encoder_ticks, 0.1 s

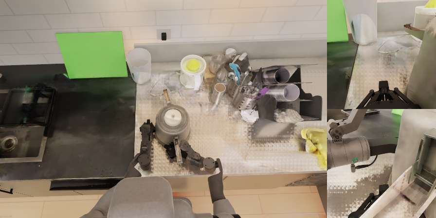R joints -9 16 -7 -93 4 1 51, 405 -55 44, 50 83 -24, 86 -52 0, 0. L joints -11 7 42 -80 -19 0 34, 560 35 53, 99 -8 -15, -8 -100 2, 0. Camera 4 -46 1222, 47 0 -88, -3 -100 -1
1944,2231,1973,990,2090,2060,2624,0,1924,2124,2525,1141,1837,2049,2438,0

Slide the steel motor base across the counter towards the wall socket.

1977,2234,1996,1003,2095,2060,2614,0,1903,2104,2560,1154,1823,2043,2436,0
